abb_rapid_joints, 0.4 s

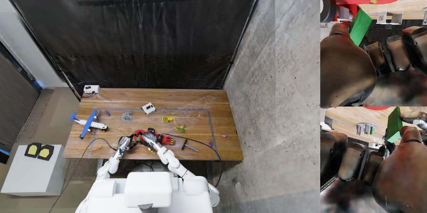R joints -62 -34 -40 -123 -59 -11 0, 423 99 119, 29 56 -78, -87 -17 -45, 41, tips -30 -136 240, -29 -189 242, -7 -144 142, 13 -146 138, 32 -150 128. L joints 82 30 8 -97 48 -28 27, 433 124 79, 43 -72 -54, 87 18 45, 25, tips -32 151 231, -34 187 232, -12 152 144, 5 158 133, 24 162 123. Camera -106 -29 1373, 55 -2 -83, -2 -100 2
T_ROB_R: MoveAbsJ [-61.8,-34.1,-40.5,-122.7,-59.1,-11.2,-0.4], vmax, fine, tool0;
T_ROB_R: g_MoveTo 41.5;
T_ROB_R: Set_thumb [-30.5,-135.8,240.2];
T_ROB_R: Set_index [-28.9,-188.9,241.8];
T_ROB_R: Set_middle [-7.5,-144.1,141.9];
T_ROB_R: Set_ring [12.5,-146.0,137.6];
T_ROB_R: Set_little [32.2,-149.7,128.1];
T_ROB_L: MoveAbsJ [81.9,30.3,7.9,-97.2,48.0,-27.7,27.2], vmax, fine, tool0;
T_ROB_L: g_MoveTo 25.3;
T_ROB_L: Set_thumb [-32.3,151.4,230.8];
T_ROB_L: Set_index [-33.7,186.6,232.2];
T_ROB_L: Set_middle [-12.2,152.4,143.9];
T_ROB_L: Set_ring [5.3,158.4,133.0];
T_ROB_L: Set_little [24.1,162.5,123.1];

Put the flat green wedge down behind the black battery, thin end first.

T_ROB_R: MoveAbsJ [-60.7,-32.5,-41.7,-119.9,-59.6,-10.7,-1.4], vmax, fine, tool0;
T_ROB_R: g_MoveTo 40.4;
T_ROB_R: Set_thumb [-30.5,-135.7,240.2];
T_ROB_R: Set_index [-28.9,-188.9,241.9];
T_ROB_R: Set_little [32.1,-149.7,128.0];
T_ROB_L: g_MoveTo 0.0;
T_ROB_L: Set_middle [-12.2,152.3,144.0];
